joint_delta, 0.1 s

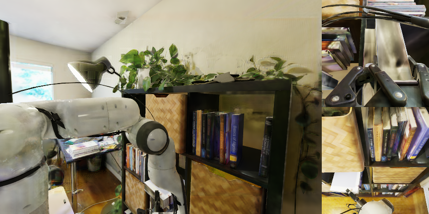R joints -15 84 -3 -97 117 86 -91, 549 77 53, 68 73 2, -1 -2 100, 53. Camera 16 -450 653, 72 69 -7, 69 -73 2

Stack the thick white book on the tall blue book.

R510513509564516544541460
